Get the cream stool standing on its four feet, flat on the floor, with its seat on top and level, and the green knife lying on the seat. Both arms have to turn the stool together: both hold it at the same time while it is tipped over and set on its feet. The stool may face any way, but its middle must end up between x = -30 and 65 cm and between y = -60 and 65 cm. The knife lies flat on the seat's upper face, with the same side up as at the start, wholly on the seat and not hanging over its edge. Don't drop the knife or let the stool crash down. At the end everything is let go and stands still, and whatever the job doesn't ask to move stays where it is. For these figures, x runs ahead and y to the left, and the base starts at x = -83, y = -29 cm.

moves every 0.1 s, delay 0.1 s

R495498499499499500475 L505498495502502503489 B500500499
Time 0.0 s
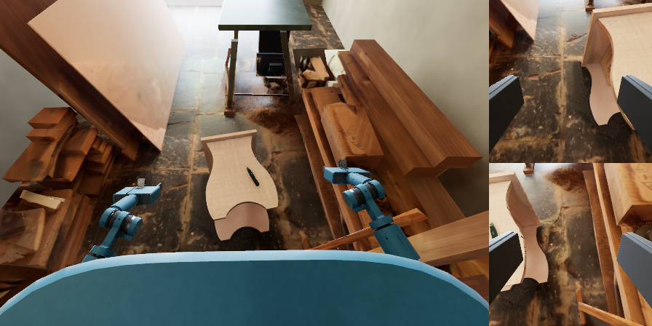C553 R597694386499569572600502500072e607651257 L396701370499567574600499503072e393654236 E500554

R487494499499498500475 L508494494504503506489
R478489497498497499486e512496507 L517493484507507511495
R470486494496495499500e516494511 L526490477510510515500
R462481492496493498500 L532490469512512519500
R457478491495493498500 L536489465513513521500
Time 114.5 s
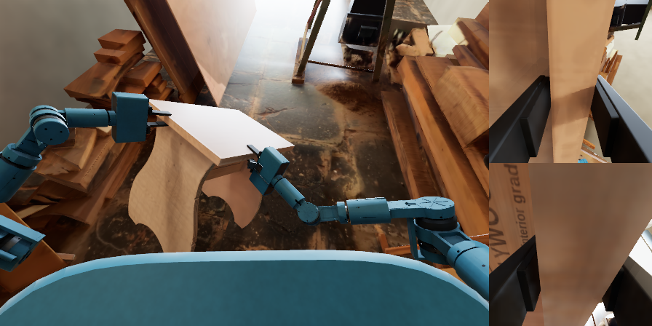C553 R504647375445507583537413532031e619622302 L438621389570549552530414541029e349615290 E500554

R494500493501497502500 L492502491500503498500
R494500493502497502500 L492502492500503498500
R494501494502497501500 L492503492500503498500
R494500494501497501500 L492503492500503498500
R494500493501497501500 L492502492500503498500
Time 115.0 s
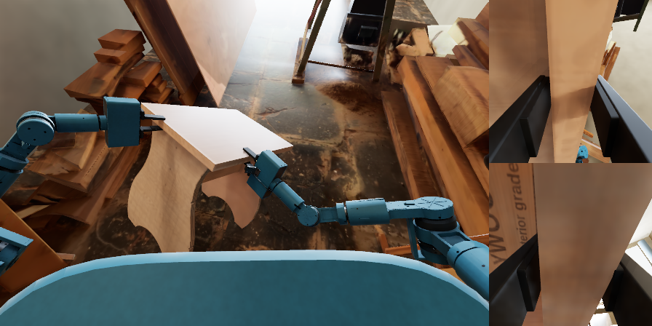C553 R501646371440503580536412531031e618622301 L434621384575546548528413540029e344614286 E500554

R494501493502497502500 L493502492500503498500
R493501493502497502500 L493503492500503498500
R494501494501497501500 L493503492500503498500
R494500494501497501500 L492503491500504498500
R494500494501497501500 L492503491500503498500
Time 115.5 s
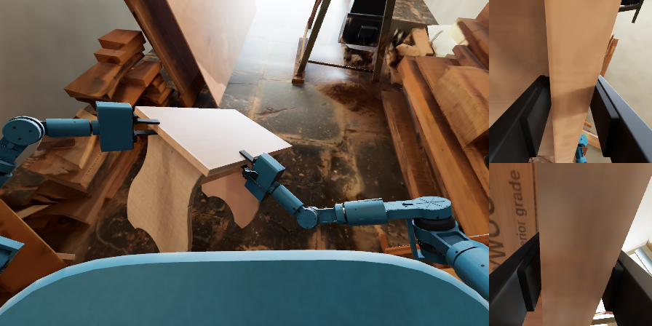C553 R497646368435499576535411529031e618622302 L430622380580542544526411539029e340613282 E500554

R494501493501497501500 L492502492
R494501493501498501500 L493503492501501499500
R494500494501498501500 L493503492501502498500
R494500493501498501500 L493503492e493499490
R494501493501498501500 L493503492501501499500e492498490
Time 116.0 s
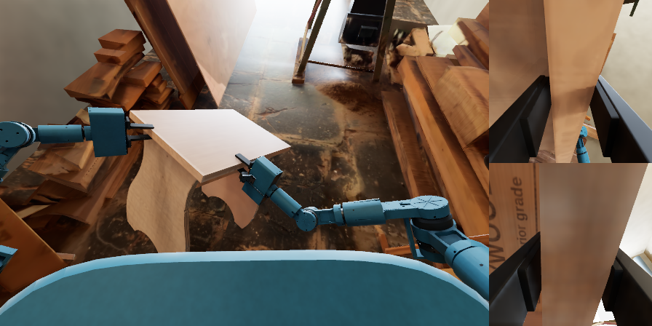C553 R494646364432496573533410527030e616622302 L426623376582539541524410537029e338614277 E500554

R494501494501497501500 L493504491
R493501494501497501500 L493504492501501499500
R494501494501498501500 L493504492
R494501493501498500500 L493503492501501498500
R494501493501497500500 L493504491
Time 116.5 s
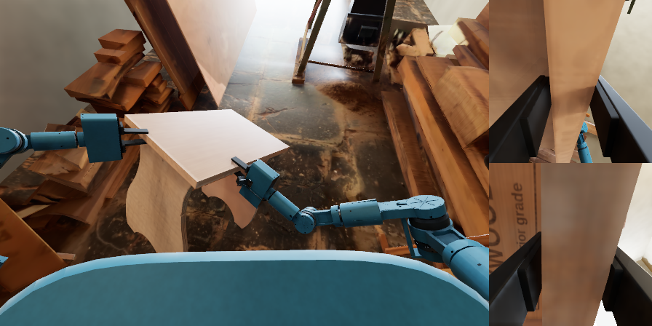C553 R491646361428493570532409525030e615622302 L422624372584536541522409535029e335614272 E500554

R494501493501497501500 L493504491501501499500
R493501494501498501500 L493504492501502499500
R493501494501498501500 L493504492
R494502493501497501500 L494503492501501499500
R494502493501497500500 L493504492501501498500
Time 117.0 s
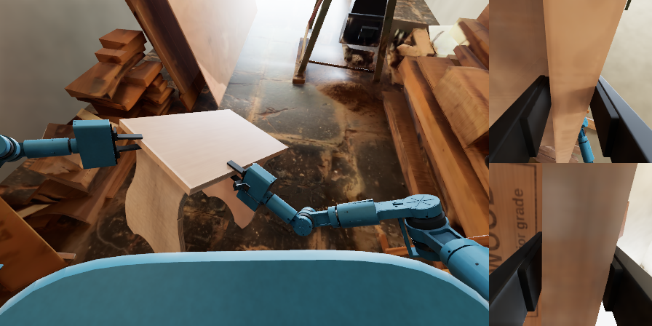C553 R487646357425491566531408522030e613622303 L419626368585534540521408534029e334615267 E500554

R494501494501497500500 L493504492
R494501494501497501500 L493504492501501499500
R494502493 L493504492501502499500
R494502493500498500500 L494504492501502499500
R494502494501497500500 L493503492501501499500
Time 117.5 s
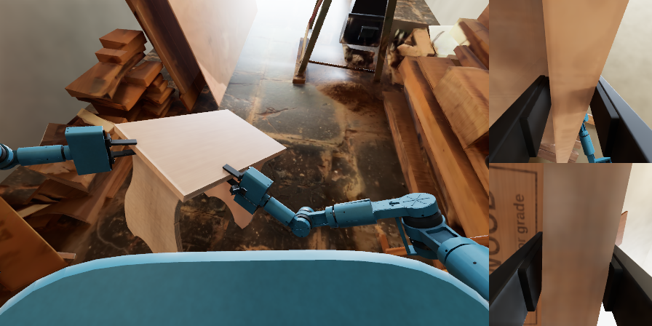C553 R484647353422489561529407520030e610622304 L415628364587531538519407532029e334617262 E500554

R494501494501497501500 L493503492501501499500
R496501496 L497503495
R497502497499499501500 L497503496501500499500
R496501496500498500500 L496503495
R496501496 L496503495501501499500
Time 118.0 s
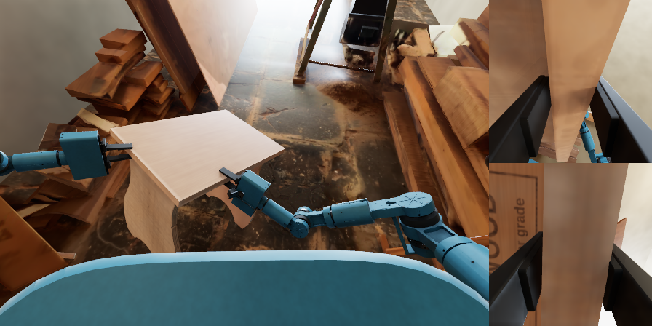C553 R481647350420487558528406519030e609622304 L412629361588529538517406531029e333618259 E500554

R497501497500498501500 L496502495
R497501496 L496502495
R497501497500499500500 L497502496501501500500
R497502497 L498502496
R497501497500499501500 L498502496
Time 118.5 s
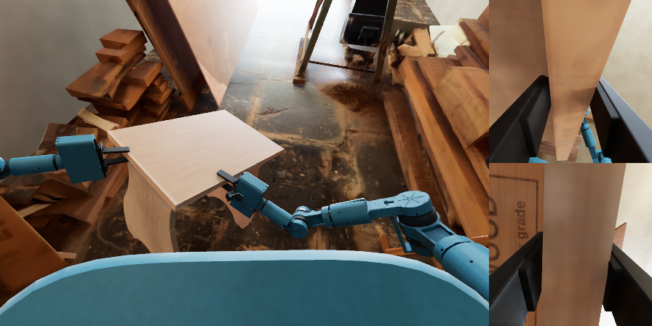C553 R479648348418487556527406518030e607622305 L410630358589527537517406530029e334619257 E500554

R498501498 L497502496501501499500
R498501498499499500500 L498502497
R498501498 L498501498
R499501499499499501500 L498501498
R499501498 L499502497
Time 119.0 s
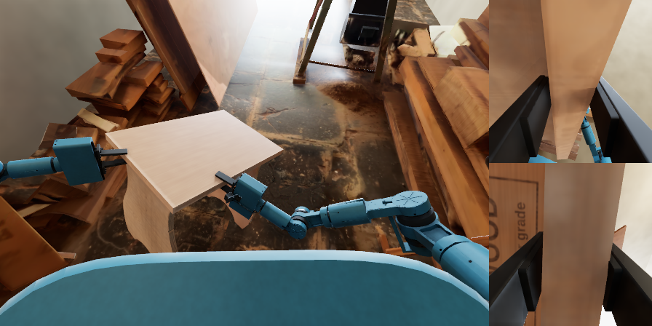C553 R478648347417486554527405517030e607622305 L408631357589526537516406529029e334620255 E500554

R499501499500499500500 L499501498
R499501499 L499501498
R499500499 L499501498
R499501498 L499501498501501499500
R499501499499499501500 L499501498
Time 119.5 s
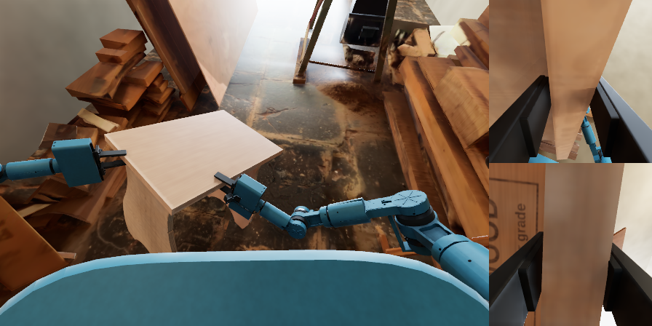C553 R477648346416486553526405517030e606621305 L408632356589526536516406529029e334620254 E500554

R498500499 L499501498
R498501499 L499501498
R499501499
R500501499500499500500 L500501498
R499501499 L499501498
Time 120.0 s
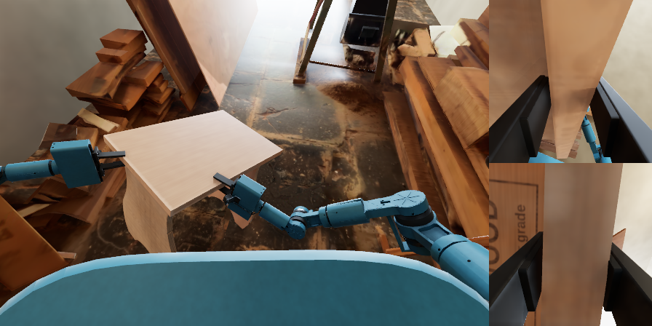C553 R477648345416486552527405517030e605621305 L407632355590525536515405528029e334620254 E500554

R499501499 L499501498
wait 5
R499500500 L500501498
R499500499 L499501497
R498501497500499500500 L497502496501501499500
R497501497 L497502496
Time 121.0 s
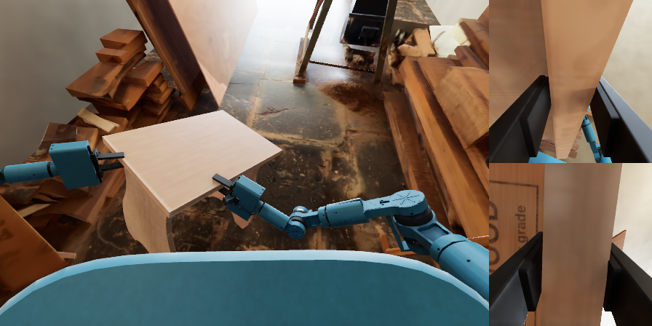C553 R476648345415486551526405517030e605621305 L406633355590525536515405528029e334621253 E500554

R496500496501498500500 L496502496
R495501495 L495503494501499500500
R494501495502498499500 L494504493502499499500
R494502493 L493505492
R494502493502498500500 L494504492502500499500
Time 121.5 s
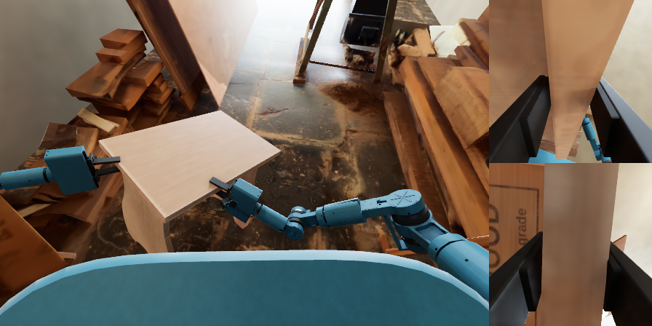C553 R473649342414485548525404516029e603621305 L403634351590523537513405527029e334622249 E500554

R493501493 L493504492
R493501493502498499500 L493504492502500499500
R494501493502498499500 L494504492
R494501494501498499500 L494505492502499499500
R493501494501498499500 L493505492
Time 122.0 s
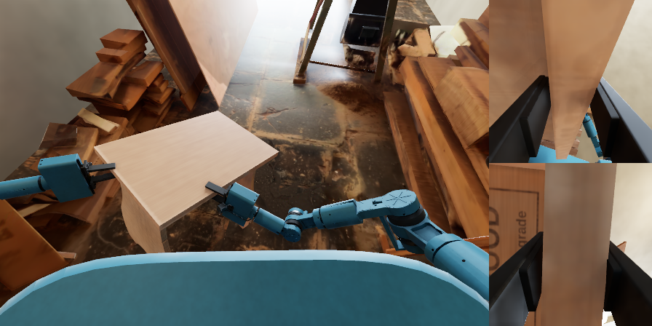C553 R470651338412485545523404514029e600622305 L399637347590520538511404525029e335623244 E500554

R493500494502498500500 L493504492502500500500
R493501493502498500500 L494504493502500499500
R493501493 L494504493
R494500494502498499500 L493504492502499499500
R493501493502498499500 L493504492
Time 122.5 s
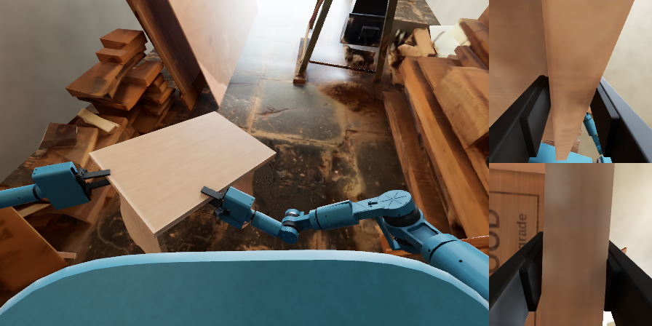C553 R467652334410485541521403512029e597622305 L396640343590518539509403524029e337625239 E500554

R493501494502498500500 L493504492502500499500
R493500493 L493504493
R493500493501498499500 L493504493502499499500
R494501493502498499500 L494503493
R494500494502498500500 L494504492502500499500
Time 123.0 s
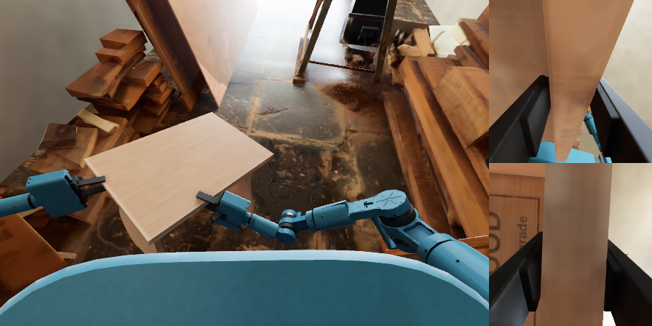C553 R463654331408486538519402510029e595622305 L392643339590516541507403522029e338626235 E500554

R493501494501498500500 L493504492503500499500
R493501493501498499500 L493503493503499499500
R493500493502498499500 L494503493
R494500495502498500500 L494503493502500499500
R493501494502498500500 L494504493
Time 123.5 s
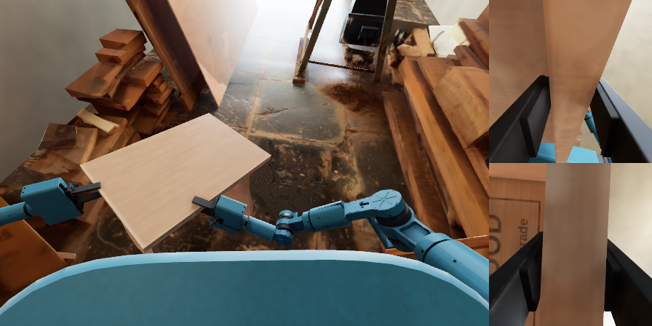C553 R460655327407487534517402508029e592621305 L388646335590514542506402520029e340628232 E500554

R493501493502498500500 L494504493502499499500
R493501494501498500500 L494504493503499499500
R493501494501498499500 L494504493503500499500
R494501494502498499500 L494504494502500499500
R494501494 L494504494502499499500
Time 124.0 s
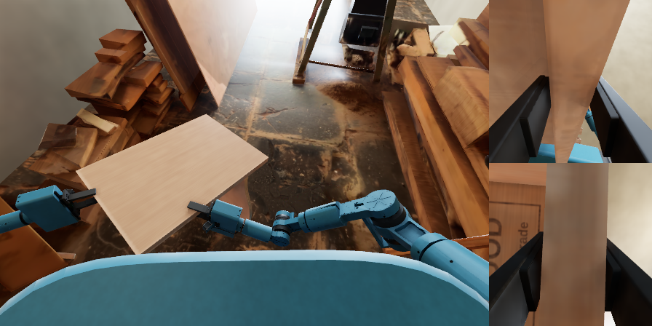C553 R457657324405487530515401506029e588621305 L384649331589511543504402518029e341629229 E500554

R493501494501499500500 L494504493502500499500
R493501494502499500500 L494504493502500499500
R493501494 L494504494502500499500
R494502494501500499500 L495504493503500498500
R497500496 L497501496
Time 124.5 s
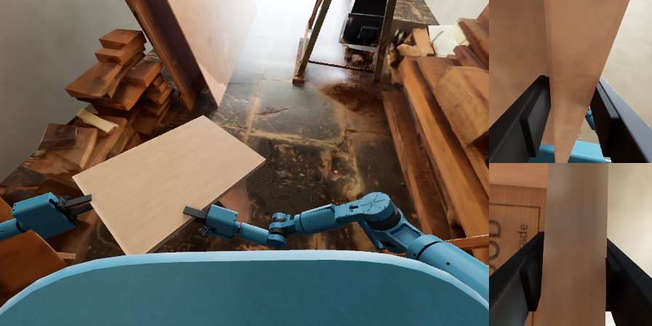C553 R453659320405488528514401504029e585622304 L381652328589508544501401516029e342629228 E500554

R497499496 L497501497
R495500496501500500500 L496502496
R495500497 L497502496
R496500497 L497502496502500499500
R496500496501500500500 L497502496
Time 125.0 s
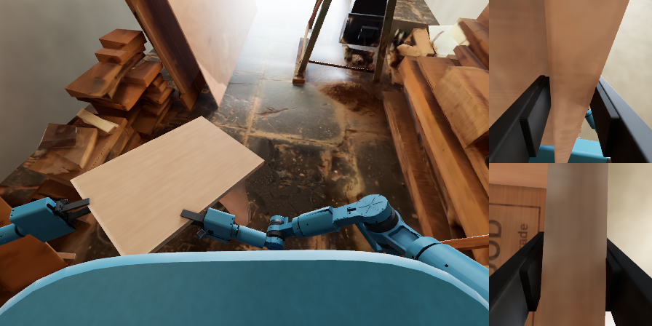C553 R451660318405489528512401503029e584623303 L379654326589507545500401515029e343630227 E500554

R496500496 L498501496
R497499498501500499500 L498501497
R497499498 L498501497502501499500
R497499498 L498500497
R498500498 L498500498
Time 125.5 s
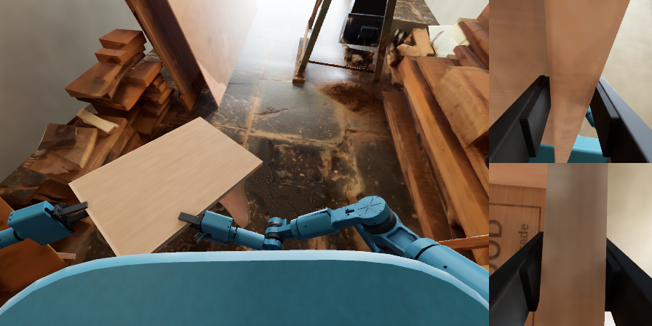C553 R450661317404490527511401502029e582623302 L377656324589505545499401514029e343630228 E500554

R498499498 L499500498
R498499498 L499499498
R498499499501500500500 L499499498
R498499499 L499499499e504503501
R499499499e502504496 L500500499502500499500e504503502
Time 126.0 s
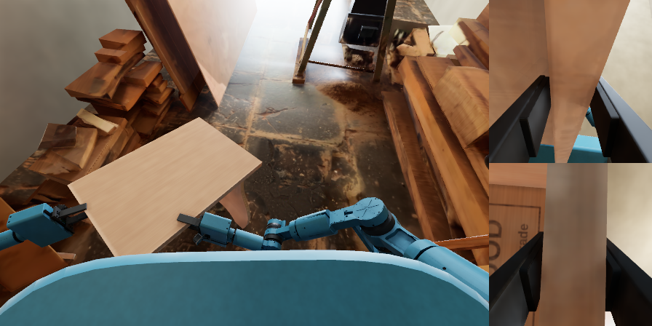C553 R449661316404490528511401501029e582624301 L377657323589505544499401513029e343630228 E500554

R499499499e502505496 L500499499
R498499499 L499499499
R498499499 L499500499
R498499499501500500500 L499499498
R498499499 L500499498
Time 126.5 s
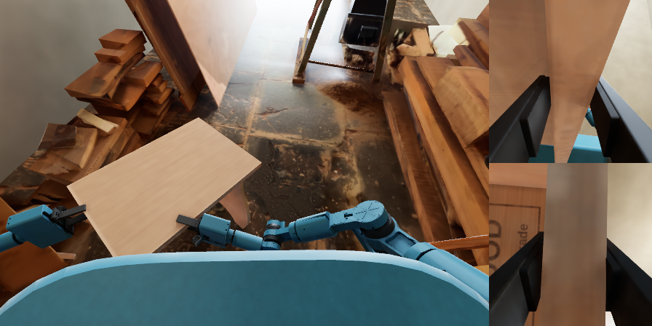C553 R448662315404490527510401501029e582625300 L376657322589504545498401513029e344631228 E500554

R499498499
R499498499 L500499499
R499499499 L499499498
R498499499 L499500498502500499500
R498499500
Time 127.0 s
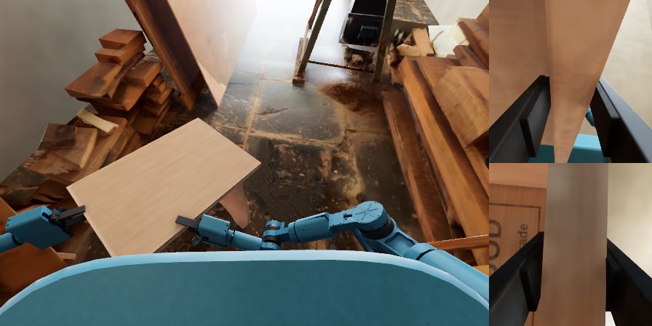C553 R448662314404490527510400500029e581625299 L375658322589504545498401512029e344631228 E500554

R499498500 L500498500
R500497500 L501497500
R500498500 L501498500
R500498501
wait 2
R499499499 L500499500
R499500499 L499500499
R499500499501500499500 L498501498
R498500498 L498501498
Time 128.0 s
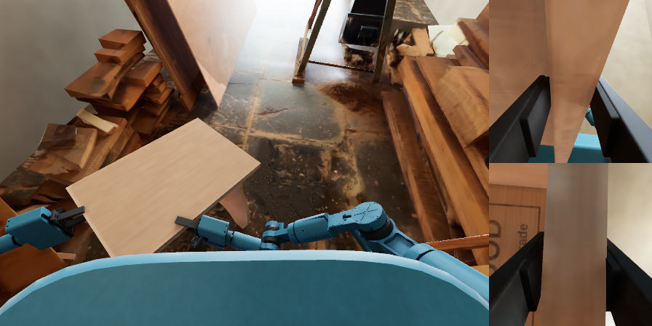C553 R447662314404490527510401500029e581626299 L375658321589503545497401512029e344631228 E500554

R497501497 L498502497
R497502497 L497503497501500499500
R497502497501500500500 L497504497
R497501496 L497503497501501499500
R497501496501500499500 L497503497
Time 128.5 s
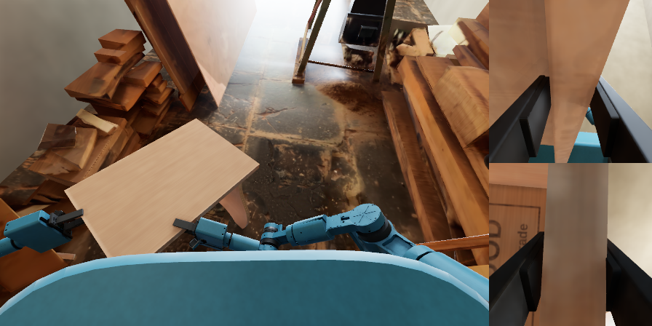C553 R446663312404491527509400499029e579626298 L373660319589501545496401510029e344631229 E500554

R497502497 L497503497501500500500
R497502497 L497504497
R496502496 L497504497501500499500
R497502496501500499500 L497503496
R497502496 L497503497
